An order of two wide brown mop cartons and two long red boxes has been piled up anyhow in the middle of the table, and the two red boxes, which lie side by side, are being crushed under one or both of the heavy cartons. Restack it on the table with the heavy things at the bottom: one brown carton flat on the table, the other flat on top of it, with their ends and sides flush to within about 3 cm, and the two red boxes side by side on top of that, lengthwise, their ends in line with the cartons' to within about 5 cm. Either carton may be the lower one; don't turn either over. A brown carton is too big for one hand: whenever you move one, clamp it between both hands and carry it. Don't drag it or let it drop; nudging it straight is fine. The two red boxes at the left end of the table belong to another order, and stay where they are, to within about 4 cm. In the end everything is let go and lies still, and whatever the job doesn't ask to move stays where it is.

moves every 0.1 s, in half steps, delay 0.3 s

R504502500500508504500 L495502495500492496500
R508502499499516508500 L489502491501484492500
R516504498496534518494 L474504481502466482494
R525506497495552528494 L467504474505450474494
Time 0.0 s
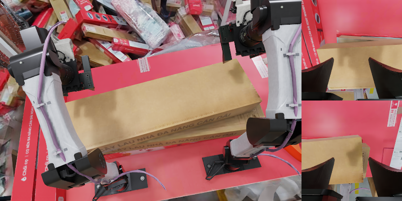C562 R550636359493588547599500516087 L421638334493589545599499517087

R529508495493570539491 L458504463509432463490
R529512495492580547494 L457504458513420457494
R531510496493590554491 L451500454518408452491
R529508497495596558493 L453498454520404450494
R528504499497598560491 L449496454522400448491
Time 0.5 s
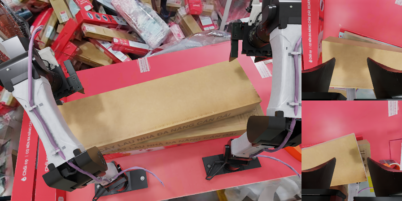C562 R556638358496589546599511489078 L412641329490590542588488546077

R528500499499598560495 L451496456524400451494
R526496501499590556494 L452496460524404453494
R524494501502584551500 L454496466523410457500
R520492502505570543500 L457494473522424464500
R518492502506560537500 L460498479520434468500
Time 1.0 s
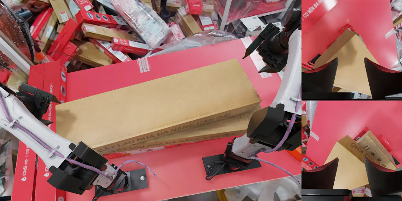C562 R566642357494590542566535434066 L398644317488590542533464587065

R510486501507540527500 L469498490515456478500
R504484500508526517500 L476498497512474485500
R498484502507514509500 L486496502509488493500
R496484502507508505500 L491494505508494497500
R496484502508506503500 L495492505508496499500
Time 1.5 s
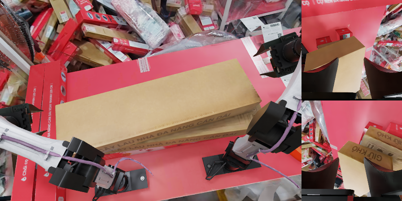C562 R572644357491590543527544414063 L389645310486589543484455588063

R496484500508504503500 L497492506506498499500
R496484500508504503500 L497494506506498499500
R496486500508504503500 L497494506506498501500
R496486500506504501500 L497494506506498501500
R498486500506504501500 L497494506
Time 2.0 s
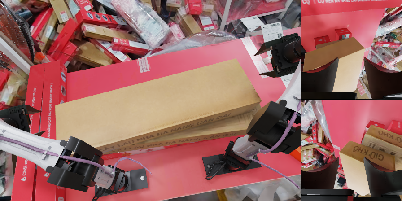C562 R573644358490589544523545413063 L389645310486589544480454587063

R498484500506504501500 L497494506
R498486500506504501500 L497494506
R498484500506504501500 L500494504
R498486500506504501500 L500494504
R498486500506504501500 L500494504
R498484500506504501500 L500496504
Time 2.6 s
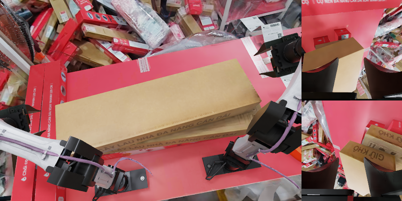C562 R572644358490589544522545413063 L388645310486588544480454586063

R498486500506504501500 L500496502
R498484500506504501500 L500496502
R498484500506504501500 L500494502
R498484500506504501500 L500494502
R498486500506504501500 L498494502
R498486500506504501500 L500494502
R498486500506502501500 L498494502
R498486500506502501500 L500494502
R498486500506502499500 L500494502
R498486500506502499500 L500494502
R498486498506502499500 L500494502
R498508498506502499500 L500516504
R498530496506502499500 L500538504
R493568489 L506572501
R492592485 L512590501
R472586480 L526582501
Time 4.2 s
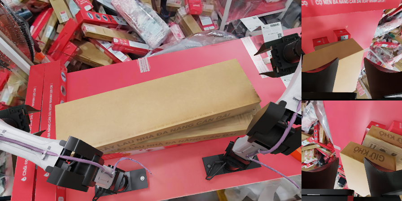C562 R573645358491589545522546414063 L387647311486588545479453586063

R458568479 L538568505
R446532481 L541532507502502500500
R441508487502504502500 L543506509
R435492490505498511500 L550488520507508495500
R423488489503490523500 L561484528513512490500
